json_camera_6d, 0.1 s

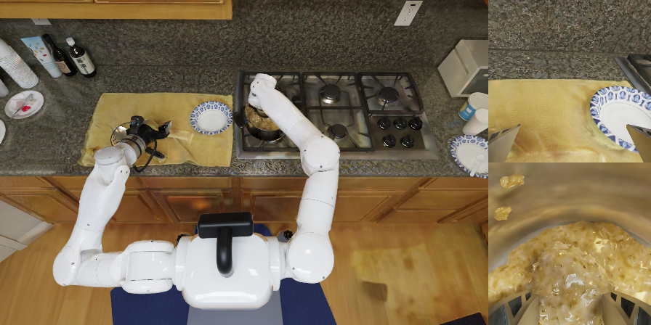R 103 -210 1263, 14 11 98, 94 30 -17, 35. L -327 -162 1105, 22 -57 79, 97 10 -20, 85. Camera 1075, 1 -48 -87
{"right": {"position": [0.103, -0.210, 1.263], "rotation": [0.313, -0.948, 0.062, 0.939, 0.299, -0.169], "gripper": 0.035}, "left": {"position": [-0.327, -0.162, 1.105], "rotation": [-0.033, -0.812, -0.583, 0.974, 0.105, -0.202], "gripper": 0.085}}

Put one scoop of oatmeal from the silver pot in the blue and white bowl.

{"right": {"position": [0.099, -0.231, 1.222], "rotation": [0.312, -0.949, 0.052, 0.942, 0.301, -0.151], "gripper": 0.032}, "left": {"position": [-0.327, -0.162, 1.105], "rotation": [-0.033, -0.812, -0.583, 0.974, 0.105, -0.202], "gripper": 0.085}}
